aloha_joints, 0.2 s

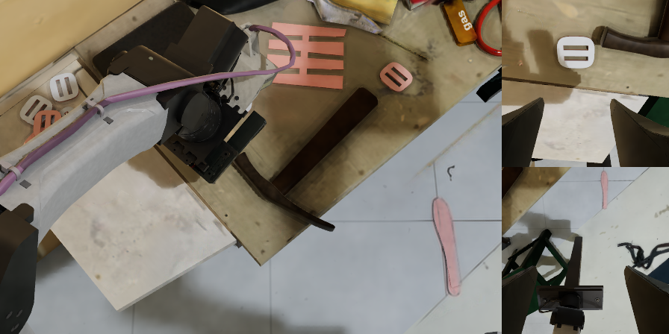R joints -12 86 110 -88 -6 -10, 273 -318 307, 45 0 -89, -1 -100 -1, 87. L joints -33 101 72 -45 3 9, 292 80 72, 21 -19 -96, -67 -74 0, 66. Camera -16 13 882, 34 0 -94, 0 -100 0
[-0.570, 1.763, 1.256, -0.780, 0.044, 0.162, 0.75, -0.213, 1.504, 1.924, -1.537, -0.097, -0.179, 1.00]

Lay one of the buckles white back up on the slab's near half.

[-0.567, 1.804, 1.241, -0.718, 0.049, 0.156, 0.74, -0.213, 1.504, 1.924, -1.537, -0.097, -0.179, 1.00]
